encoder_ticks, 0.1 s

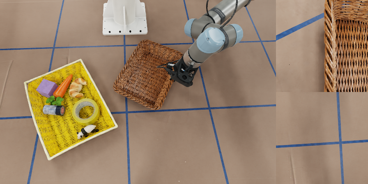R joints 87 -83 92 -96 137 7, 539 -760 213, -3 5 -100, -6 -100 -4, 87. L joints -42 -117 -92 -108 -128 -36, 465 221 65, -10 -19 -98, -47 -86 21, 16. Camera 872 2 803, -42 5 -90, 7 100 3
3042,1100,3090,951,3603,2128,87,1574,717,1001,819,596,1643,16

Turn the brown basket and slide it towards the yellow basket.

3042,1100,3090,951,3603,2128,88,1603,758,956,779,646,1406,0
